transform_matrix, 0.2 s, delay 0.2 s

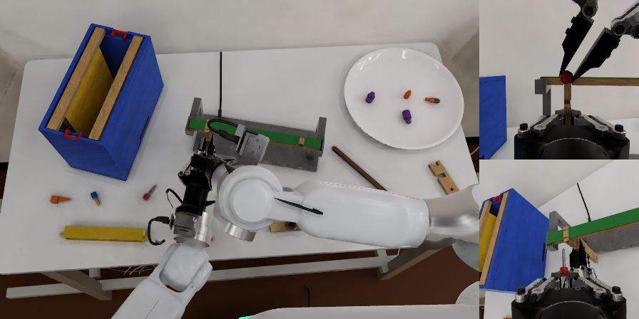R 496 99 227, 57 33 -75, -17 -85 -50, 12. L 570 83 163, 98 -20 0, -20 -98 1, 10. Camera 108 26 1081, 40 -1 -91, -2 -100 0
right matrix: 0.801 -0.169 0.574 0.496 -0.415 -0.848 0.330 0.099 0.431 -0.502 -0.750 0.227; gripper: 0.012
left matrix: -0.001 -0.201 0.980 0.570 0.008 -0.979 -0.201 0.083 1.000 0.007 0.003 0.163; gripper: 0.010

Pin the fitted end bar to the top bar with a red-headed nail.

right matrix: 0.805 -0.162 0.571 0.503 -0.405 -0.853 0.328 0.095 0.434 -0.495 -0.753 0.218; gripper: 0.000
left matrix: 0.000 -0.200 0.980 0.570 0.007 -0.980 -0.200 0.083 1.000 0.006 0.002 0.163; gripper: 0.000
